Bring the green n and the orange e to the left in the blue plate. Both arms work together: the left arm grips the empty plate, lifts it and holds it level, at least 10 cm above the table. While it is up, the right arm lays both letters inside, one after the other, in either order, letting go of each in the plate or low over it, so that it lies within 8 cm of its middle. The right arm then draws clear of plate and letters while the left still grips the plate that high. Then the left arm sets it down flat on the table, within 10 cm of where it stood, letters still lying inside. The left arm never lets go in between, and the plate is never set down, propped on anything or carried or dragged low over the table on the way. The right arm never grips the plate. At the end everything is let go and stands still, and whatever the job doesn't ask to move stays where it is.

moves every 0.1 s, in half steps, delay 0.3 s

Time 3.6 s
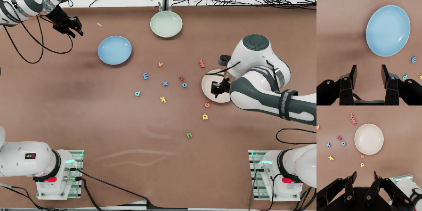C571 R566709333502600494598497479059e633587256 L395710420532595497595468498044e373601311

R443540450502510504500 L506532531504500485495
R435546443502510504500 L507538532504500485495
R448538454500508503500 L507530529503500487500
R444540451500508503493 L508532528503500487495
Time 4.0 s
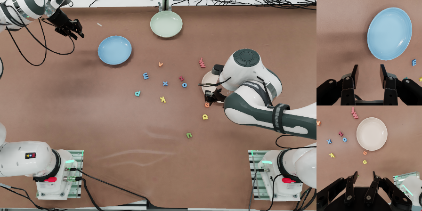C571 R559713326502600497597498477055e632587255 L394716422536593497593464499039e372603315

R443542450500508503493 L510534529504500485495
R434546445500510503494 L513538529506500484495
R448538454500508503500 L511530525504500485500
R446542455502506501500 L511532525505502488500
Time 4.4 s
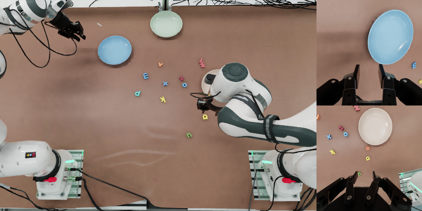C571 R552719319501600498597498474052e629587258 L394722424540592497592460500034e370606319

R445544457502506501500 L514534524505502491500
R438550453503508500500 L518538525505502491500
R445540462 L516530524504500493500
R452550467500504500495 L518532523504500493500
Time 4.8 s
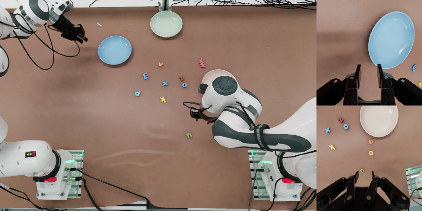C571 R545725311500600498596499471048e625587263 L395728425543590498590457500031e369610322

R458556475499504502495 L517530520505500494500
R463558479500504503495 L517528520505500494500
R465556479 L519524518504502495500
R469546482 L517520517504502495500
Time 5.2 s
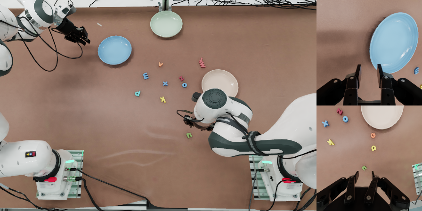C571 R539732305501600500595499469046e620588270 L397734427544590498590456500031e369613325

R475538487 L517518517504502495500
R478530495 L517516517504502495500
R484526500 L517516514504502495500
R486522501 L517514514504500495500
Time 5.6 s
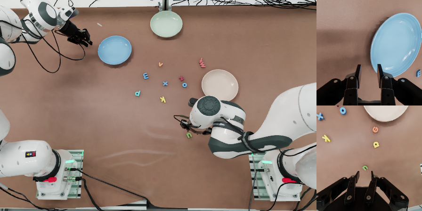C571 R536739302500600500595500468043e615590278 L398738427545589498589455500031e369615327

R489522501 L517514514505500497500
R487520500 L517514514505500497500
R487520500 L517514514504502495500
R487514500 L515508513504502495500
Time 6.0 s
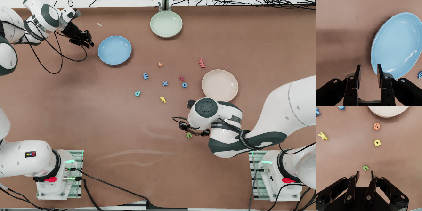C571 R535743302500600499595499468043e613592283 L399741427545589498589455500031e369616328

R489510501 L513504513504502495500
R489504501 L510500513504500495500
R490502502 L508496515504500495500
R490500502 L508496515504500495500
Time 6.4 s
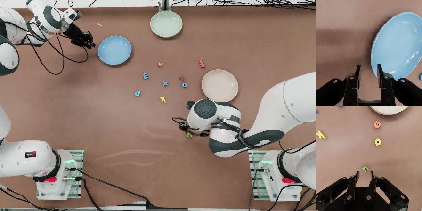C571 R535746302500600499595499468043e611593286 L400744427545589498589455500031e370617329

R490500502 L507498511
R492502501 L505500507
R494502501 L502502504
hold
